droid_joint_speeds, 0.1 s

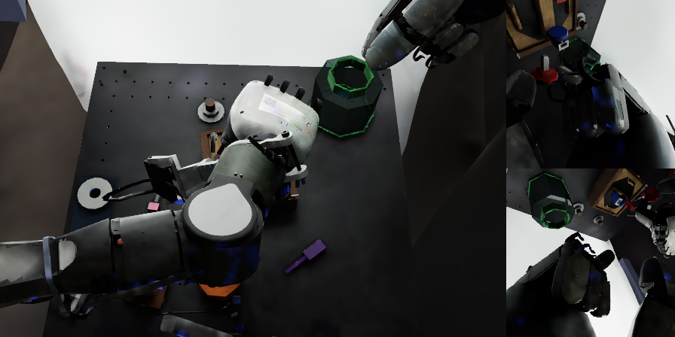R joints 16 -82 114 8 -69 -28, 534 -156 259, -8 97 -24, -73 11 67, 37, tips 40 102 68, 42 40 73, 23 74 2, 36 73 -13, 47 71 -29. L joints 9 -87 57 76 59 -10, 456 -42 136, 5 -30 -95, 98 -18 10, 25, tips 34 -96 76, 32 -43 79, 25 -73 17, 41 -70 5, 56 -67 -8. Camera 165 -14 701, 46 -1 -89, -2 -100 0

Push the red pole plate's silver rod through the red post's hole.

[0.00, 0.00, 0.00, 0.00, 0.00, 0.00, 0.57, 0.000, 0.000, 0.000, 0.000, 0.000, 0.000, 0.000, 0.000, 0.000, 0.000, 0.000, 0.000, 0.000, 0.000, 0.000, -0.07, -0.40, 0.73, -0.37, 0.28, 0.37, 1.00, 0.000, 0.000, 0.000, 0.000, 0.000, 0.000, 0.000, 0.000, 0.000, 0.000, 0.000, 0.000, 0.000, 0.000, 0.000]
